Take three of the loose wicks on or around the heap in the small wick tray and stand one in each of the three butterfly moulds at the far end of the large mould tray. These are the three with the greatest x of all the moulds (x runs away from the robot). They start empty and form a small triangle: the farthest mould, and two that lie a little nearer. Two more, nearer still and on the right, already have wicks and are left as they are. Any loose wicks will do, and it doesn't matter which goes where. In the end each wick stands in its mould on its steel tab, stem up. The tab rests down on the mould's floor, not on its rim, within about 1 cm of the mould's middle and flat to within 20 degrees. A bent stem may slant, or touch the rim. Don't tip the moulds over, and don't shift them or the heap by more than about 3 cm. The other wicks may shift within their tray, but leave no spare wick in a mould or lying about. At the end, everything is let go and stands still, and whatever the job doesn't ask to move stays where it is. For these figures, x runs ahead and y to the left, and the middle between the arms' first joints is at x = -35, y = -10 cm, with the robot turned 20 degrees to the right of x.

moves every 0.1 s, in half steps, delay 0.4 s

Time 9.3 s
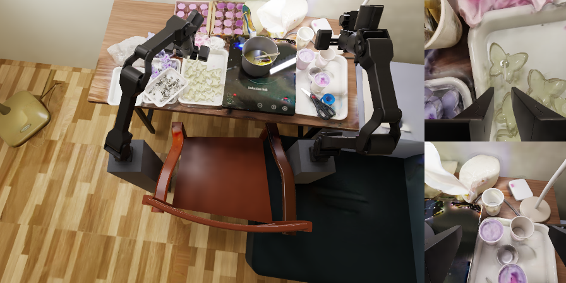C572 R607679409501563577600500499086 L471736426500598522598504481019

L450494442482406464500
L450498442478406466500
L450500442476406467500
L450500442475406468500
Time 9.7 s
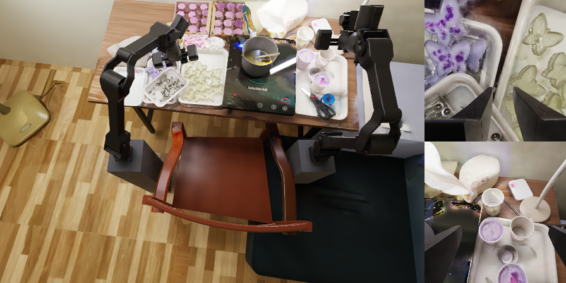C572 R607679409501563577600500499086 L461732415507598518595488527020

L450504442471408470500
L448504443469408471500
L448502443472418476500
L451502444474428480500
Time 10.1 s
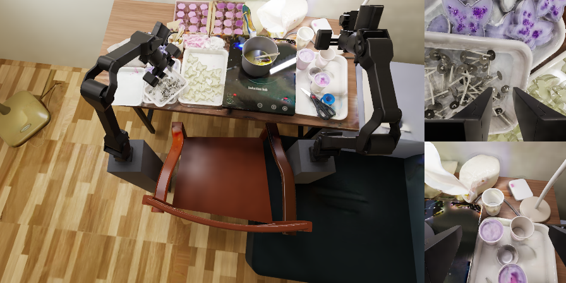C572 R607679409501563577600500499086 L450731404519597513553478582020

L461502455482454487500
L468500465488472490500
L484500481495490496500
L495500496
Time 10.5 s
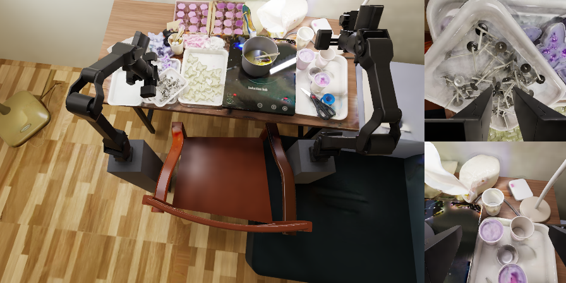C572 R607679409501563577600500499086 L439732393529595510492492599020

hold
hold
hold
hold
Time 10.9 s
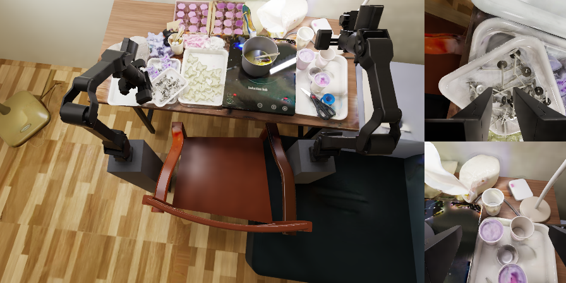C572 R607679409501563577600500499086 L434732387532594508475500597020

L505510504500498500494
L507522505500498500494
L508526503500500500495
L508522503
L505518502
L503514501
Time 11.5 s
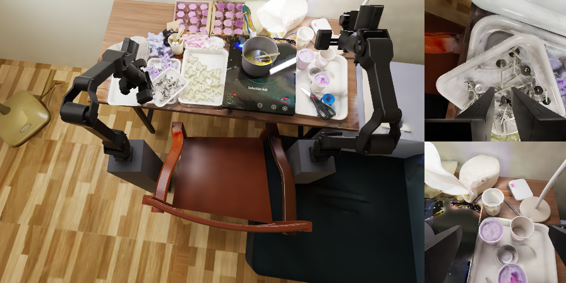C572 R607679409501563577600500499086 L435733387533594509474500597013

L502506499
L502504499501498502500
L499504498499498503490
L500502500500500500490
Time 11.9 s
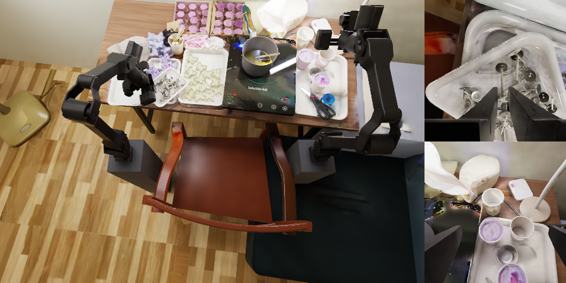C572 R607679409501563577600500499086 L436737388533594509474500597010

hold
hold
hold
hold
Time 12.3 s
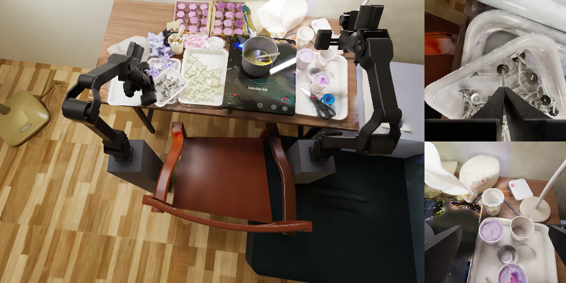C572 R607679409501563577600500499086 L436738388532594509473500596000

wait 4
L501490502
L503480501
L506466504
L511458503
L512460505
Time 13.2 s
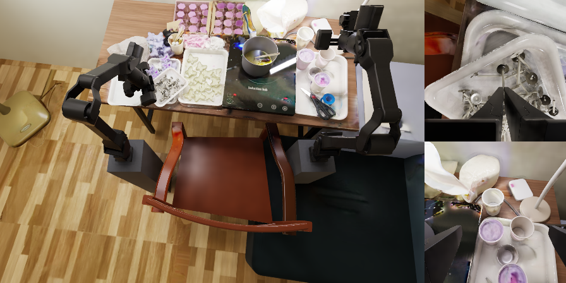C572 R607679409501563577600500499086 L436738388532594509473500596000

L508466507
L505480504
L501492502
hold
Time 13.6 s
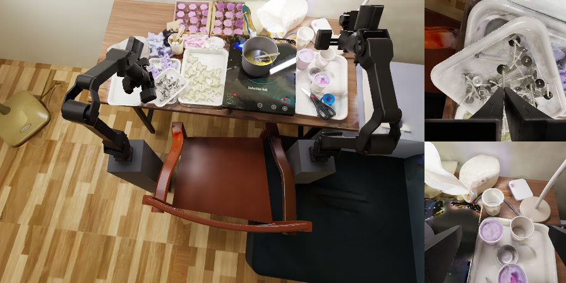C572 R607679409501563577600500499086 L438732388532594509474500597000

hold
L518496513501498502500
L535492525
L561492545499496503500
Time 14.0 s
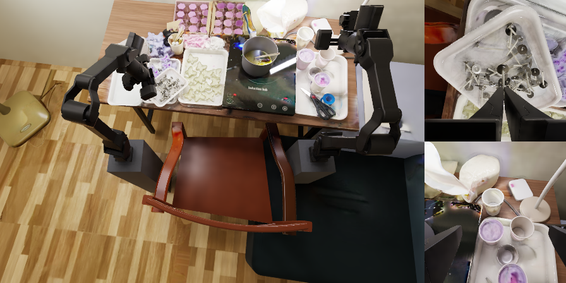C572 R607679409501563577600500499086 L439728389532594509474500597000

L577496557499494503500
L589500564499492503500
L591502568499492503500
L595502570500492504500
L594502569500492504500
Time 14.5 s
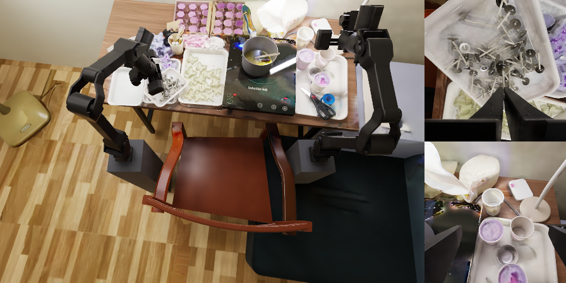C572 R607679409501563577600500499086 L447727396531595510472499596000

L593504567499490503500
L590508566499492503500
L573520555500492504500
L560530543502492504500
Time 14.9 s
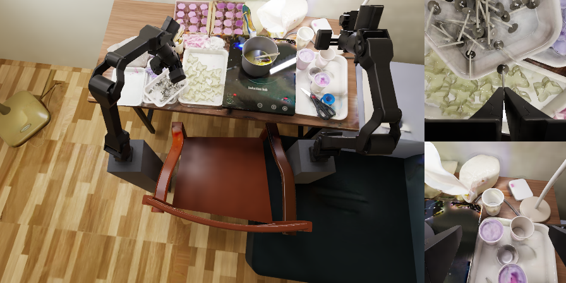C572 R607679409501563577600500499086 L466728409527596511467499594000

L543530532
L531526525
L514514513
L505504504
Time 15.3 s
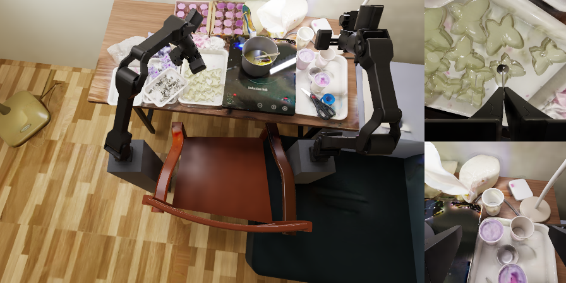C572 R607679409501563577600500499086 L482731421524596512462498592000

hold
hold
hold
L500514500
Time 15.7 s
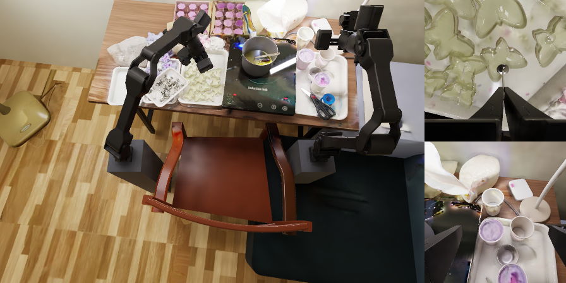C572 R607679409501563577600500499086 L487736425523596513460497592000

L499526498
L500530500
L500526500
L500518500
L500514500
L500508500
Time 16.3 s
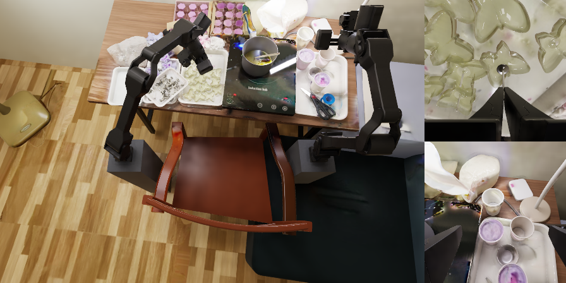C572 R607679409501563577600500499086 L487739425523596513460497592000

L500506500
L500504500498500501514
L500500500498500501513
L500500500500500500511
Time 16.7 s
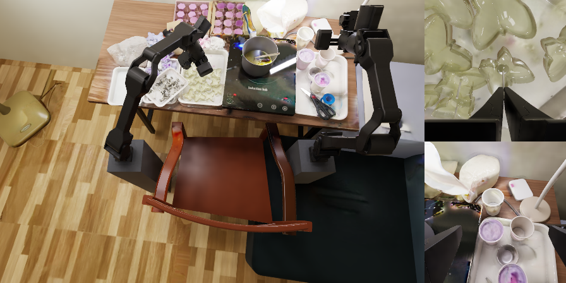C572 R607679409501563577600500499086 L487742425523596513460497592000

hold
hold
hold
hold
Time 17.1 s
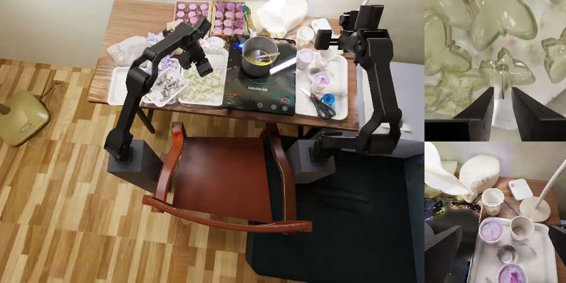C572 R607679409501563577600500499086 L487743425523597512460498592014

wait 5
L496476497
L493452495
L470442464499502503508
L446446435497506504508
L428466413496514506500
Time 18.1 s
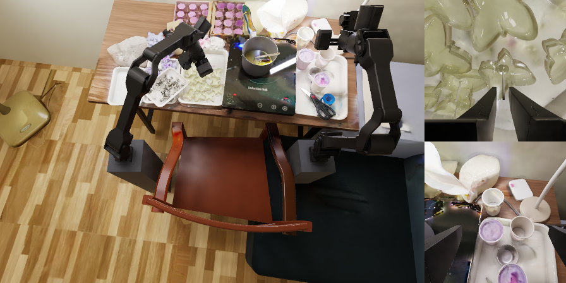C572 R607679409501563577600500499086 L487743425523596513460498592012

L423480407496518509500
L420496402496520509500
L421502403496520509500
L431506414496522509500
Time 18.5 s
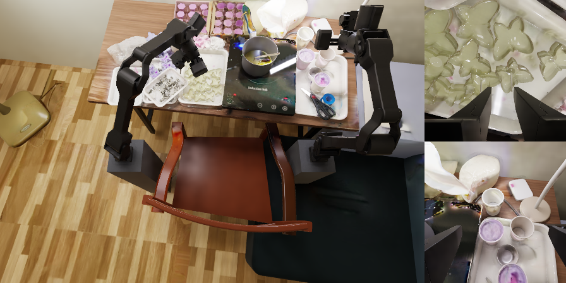C572 R607679409501563577600500499086 L480732416522597511463498593021

L440506427494522510500
L456504446495516507500
L467504458497510504500
L483502480
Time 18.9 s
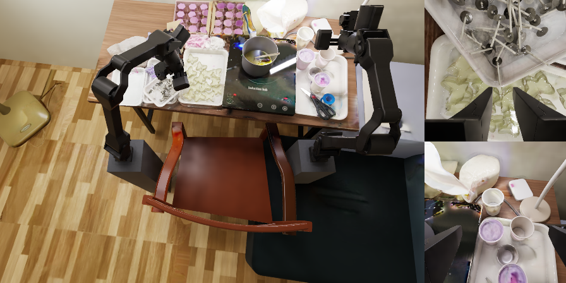C572 R607679409501563577600500499086 L465730397517598505476499597020

L495500494
hold
hold
hold
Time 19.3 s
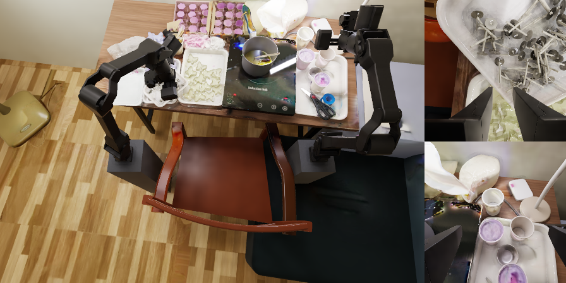C572 R607679409501563577600500499086 L457731387514599500486501599020

L505510502500500500494
L506522504500500500494
L505528502498500501495
L503524501
L502516499
L502512499
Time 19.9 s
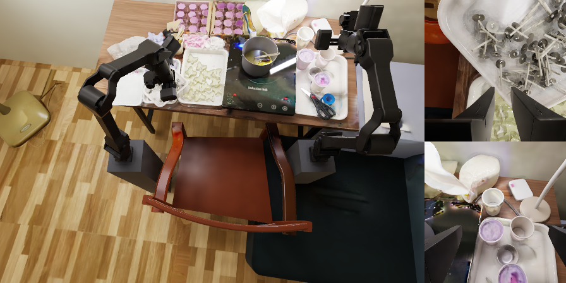C572 R607679409501563577600500499086 L457732387514599501486501599013

L502508499
L500506500
L500502500500500500490
L500502500498500501490
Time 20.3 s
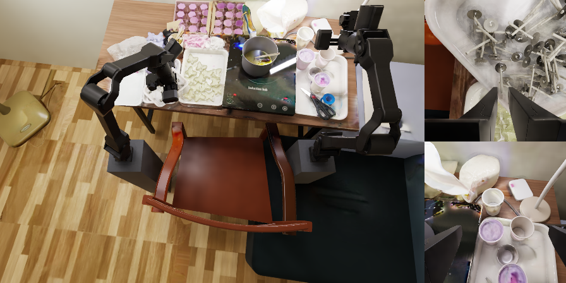C572 R607679409501563577600500499086 L457736387514599500486502599010

hold
hold
hold
hold
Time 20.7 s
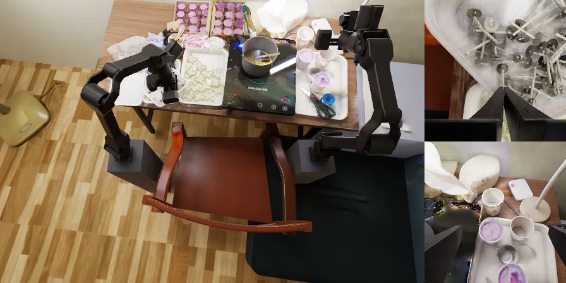C572 R607679409501563577600500499086 L457737387514599500486502599000

hold
hold
hold
hold
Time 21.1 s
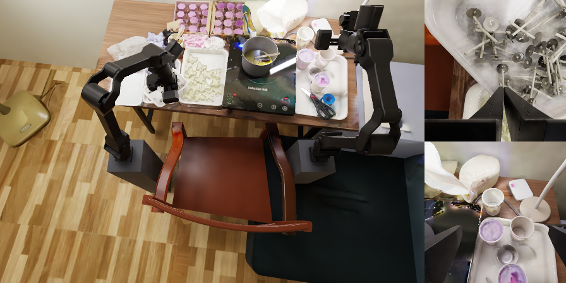C572 R607679409501563577600500499086 L458737387513599500486502599000

L502490499
L504482500
L508468503
L509458504
L509458509
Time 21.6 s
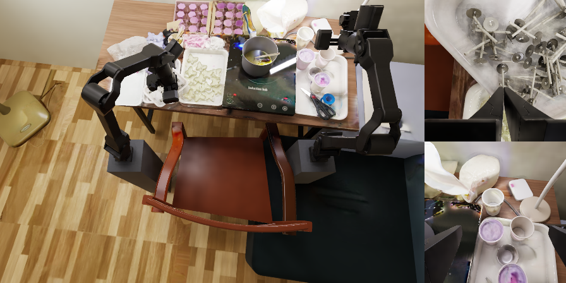C572 R607679409501563577600500499086 L458737387513599500486502599000

L505464509
L503480505
L501494502
hold
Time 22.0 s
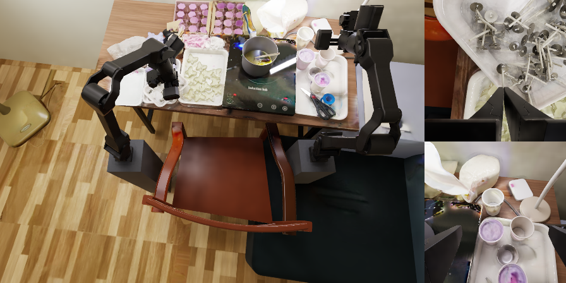C572 R607679409501563577600500499086 L459730388513599499486502599000

hold
hold
hold
L511496517
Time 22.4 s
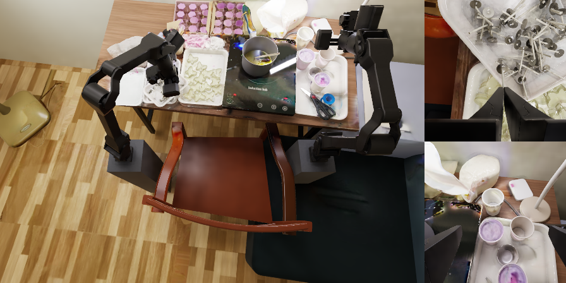C572 R607679409501563577600500499086 L460727388513599499486502599000

L520492535
L536492560
L546498575502500504500
L550506584
L550516584500500504500
L543528570
L534536557500502504500
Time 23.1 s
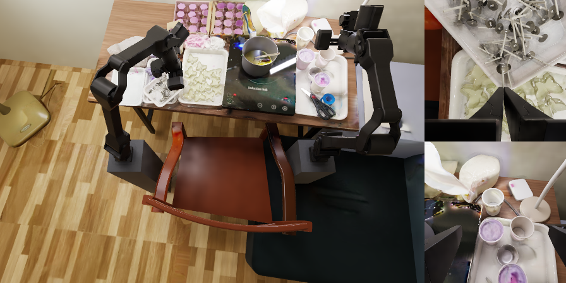C572 R607679409501563577600500499086 L465726397513599500486502599000

L523534540
L517526529
L507514514
L503504505
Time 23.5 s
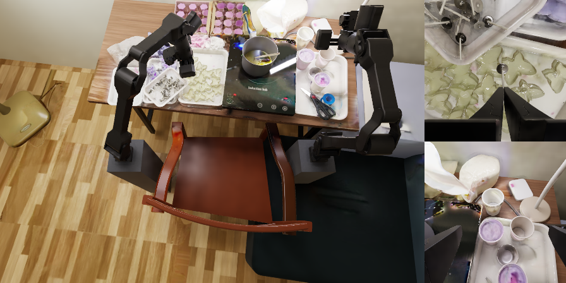C572 R607679409501563577600500499086 L474730413510599500486502599000

hold
hold
hold
hold
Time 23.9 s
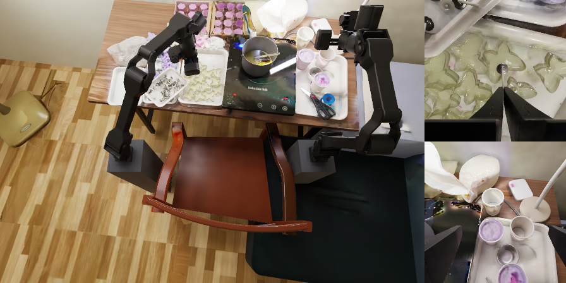C572 R607679409501563577600500499086 L477735418509600500487501599000

L497516499
L496530497
L496536500
L500528500
L500520500
L500514500
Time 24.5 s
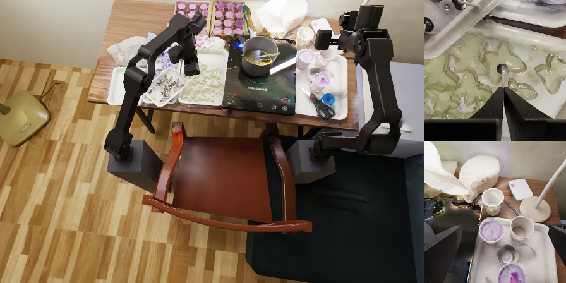C572 R607679409501563577600500499086 L476737417509600500487501599000

L499506503
L500502500
L500502500500500500514
L500502500500500500513
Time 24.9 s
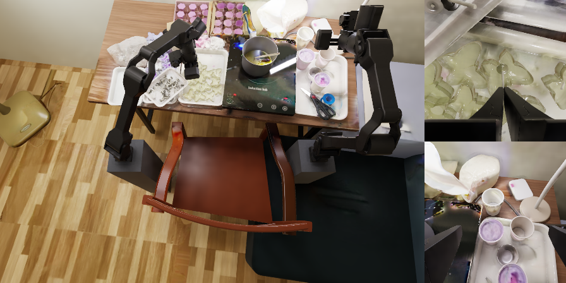C572 R607679409501563577600500499086 L476742417509600500487501599000

L500502500500500500511
hold
hold
hold
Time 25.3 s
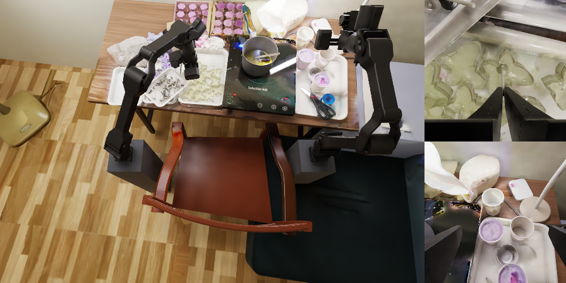C572 R607679409501563577600500499086 L476743417509600500487501599009

hold
hold
hold
hold
